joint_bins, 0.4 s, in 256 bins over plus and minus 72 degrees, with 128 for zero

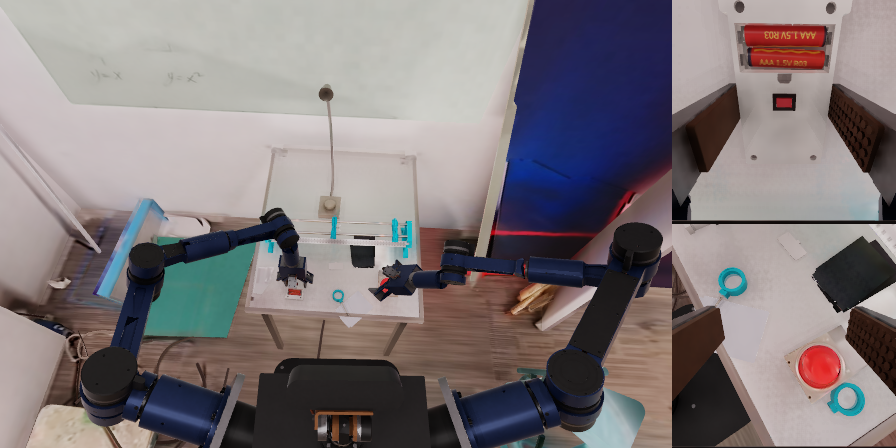R joints -15 39 -109 66 32 27, 402 -120 123, 31 48 -82, 84 -54 0, 75. L joints 13 75 -61 91 -66 -54, 431 147 10, 0 1 -100, 6 100 1, 57. Camera -89 18 1334, 50 0 -87, 1 -100 1

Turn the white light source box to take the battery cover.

128 128 128 128 128 128 254 128 128 128 128 129 128 162
